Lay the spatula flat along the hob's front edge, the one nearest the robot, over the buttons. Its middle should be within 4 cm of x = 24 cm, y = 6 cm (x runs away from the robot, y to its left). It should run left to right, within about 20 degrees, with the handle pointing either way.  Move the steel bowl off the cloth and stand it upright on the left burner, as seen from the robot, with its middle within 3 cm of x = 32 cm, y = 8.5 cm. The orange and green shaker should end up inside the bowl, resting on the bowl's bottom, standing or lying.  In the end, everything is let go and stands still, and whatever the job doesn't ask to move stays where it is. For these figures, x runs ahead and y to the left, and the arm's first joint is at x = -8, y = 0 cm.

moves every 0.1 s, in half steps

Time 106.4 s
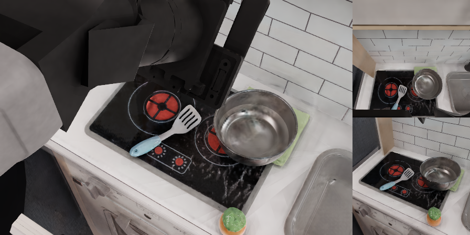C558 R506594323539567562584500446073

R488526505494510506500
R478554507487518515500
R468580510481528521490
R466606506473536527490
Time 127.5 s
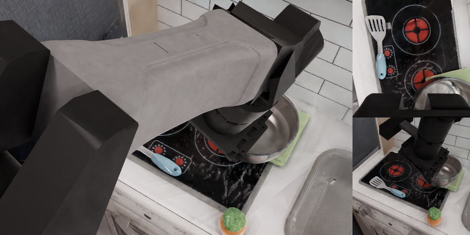C558 R520639322485594529567488574005

R506486506
R502492502
hold
hold
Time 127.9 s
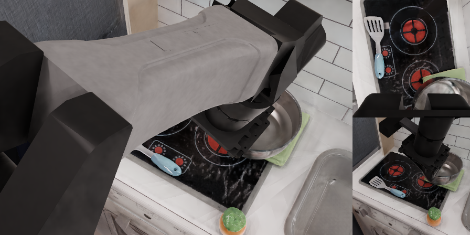C558 R521638323485594530567487573005

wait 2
R479500511
R459500522
R434500533
R420508536
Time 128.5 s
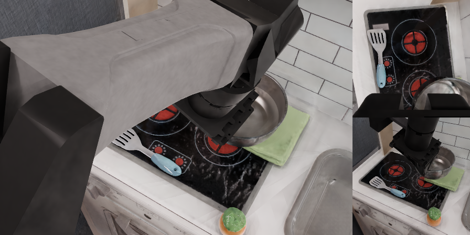C558 R514635327485594531565486575005

R429516526
R433520523496506500496
R435518525496508500496
R435516527498508498496
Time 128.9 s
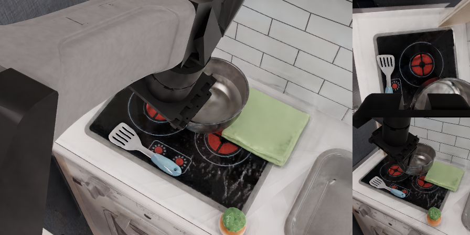C558 R502636333484594530564487576005

R431516530498508498496
R437520527498508498496
R447522523498510498496
R465522514498510498496
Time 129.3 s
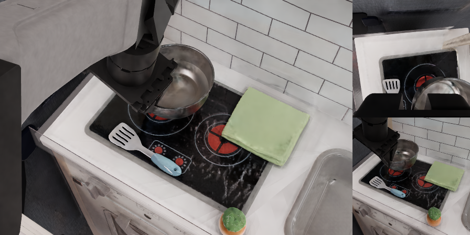C558 R490636338484594530564486576005

R478532505498510500496
R486540501498508500496
R488546499496506498496
R488546499
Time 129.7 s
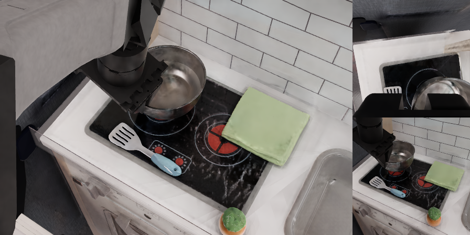C558 R488638339485594531566486574005

R488544503
R494540500
R498544496
R500550492494502500496
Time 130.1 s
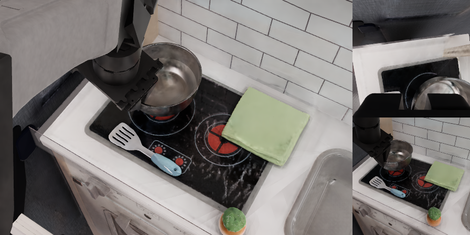C558 R487638341486593533566484574005

R499556490492502500496
R497554488492502500496
R499548490492502500496
R499542490492502500496
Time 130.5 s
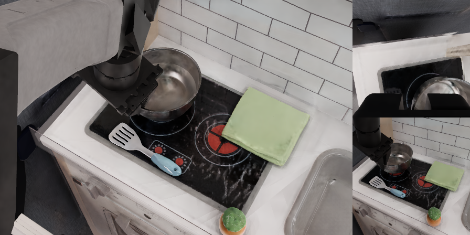C558 R487641341486593533566484574005

R500538492492502500496
R499538490492502500496
R499538490492502500496
R497534490492502500496
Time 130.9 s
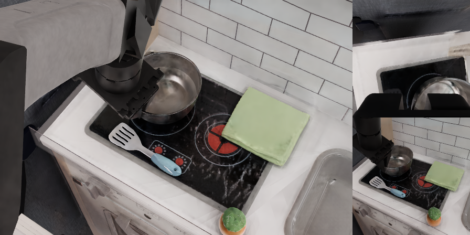C558 R487644340486594531566486574005

R498520492494500500527
R500506498500500500527
R500500502502500500523
hold
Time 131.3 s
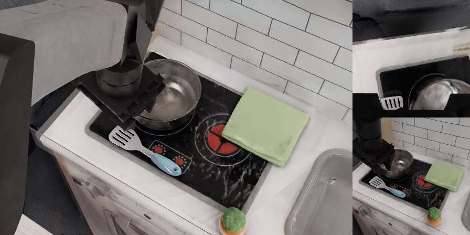C558 R487646340486594530566486573032

R498500496
R498500496
R498500496
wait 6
R502464492
R505430486
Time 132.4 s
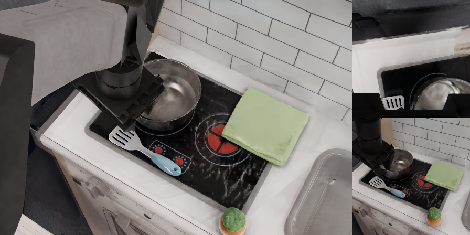C558 R487645339486595529567488574031

R515410475504512504500
R525398473514526505500
R538422458518540507500
R541454444517546511500
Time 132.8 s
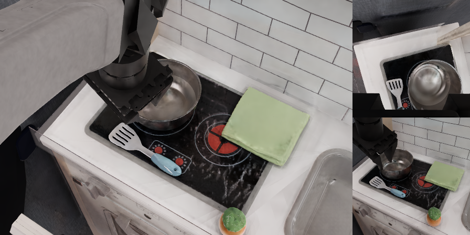C558 R491632334490592537575483564031

R537488432515548515500
R535502434515548517500
R537500444521550515507
R542490456527550513507
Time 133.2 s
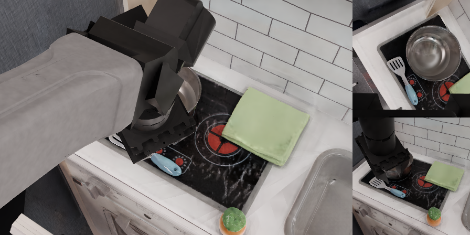C558 R497633320494590542591487541035

R546486460529548511509
R546488462529548511500
R546490460529546511509
R544492458527546511506
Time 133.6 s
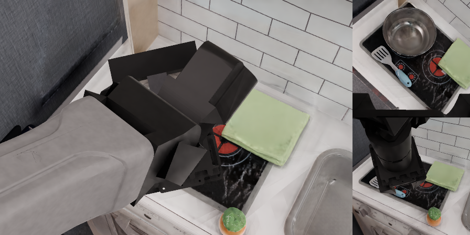C558 R504634309503586552599489513045

R544490456527546511509
R546488456526546509505
R531488476522530505500
R529490478520526505505
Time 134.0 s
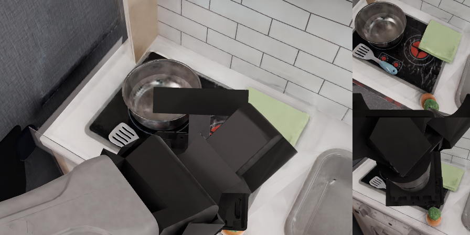C558 R510634300512581557599494489052

R527490483520524505505
R529492474518526505500
R523490483514520503500
R518488491514514501500
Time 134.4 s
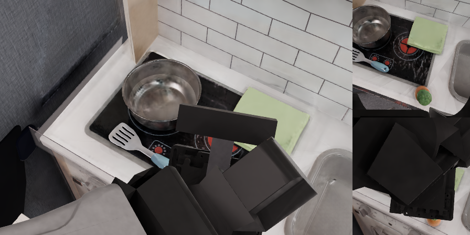C558 R513634296517579559597498476056

R518490493514512501500
R517490489512514499500
R517492489512512499500
R516490491512512499500
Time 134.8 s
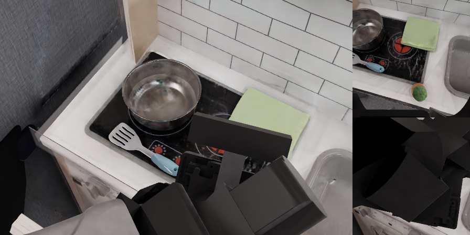C558 R514634293520577560595500469056

R518490491510512499500
R518490491510512499500
R516490495510508499500
R512492499508504498500
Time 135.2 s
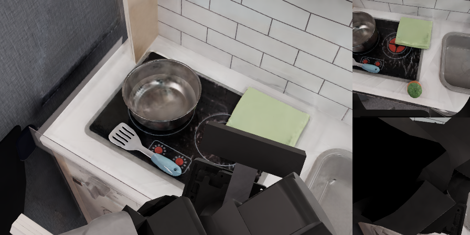C558 R516634291523576561593502463056

R508492504508502498500
R506492504506500498500
R506492504506500498500
R506490504506500498500
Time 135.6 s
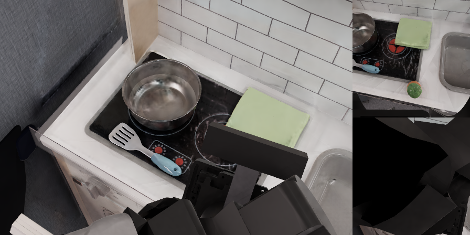C558 R516634291523576561593502463056

R506492504
R506492504
R504494502
R502496500
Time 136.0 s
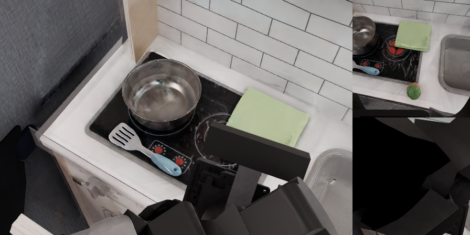C558 R517633292523574563593502463056

hold
hold
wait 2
R513506519500510498500
R522510539500520498500
